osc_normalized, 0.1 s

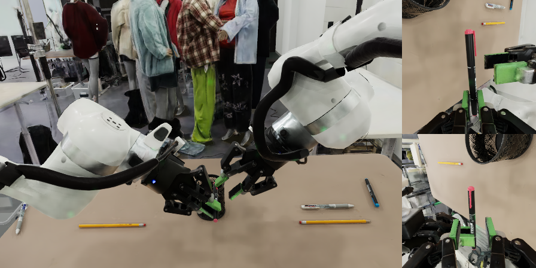R 395 -68 165, -1 74 -67, 0 -67 -74, 36. L 347 -36 148, 0 -74 -67, 0 -67 74, 10. Camera -140 -56 555, 90 6 -43, 4 -100 -6

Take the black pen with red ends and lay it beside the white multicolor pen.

[0.000, 0.022, -0.017, 0.000, 0.000, 0.000, 0.10, 0.000, 0.000, 0.000, 0.000, 0.000, 0.000, 1.00]
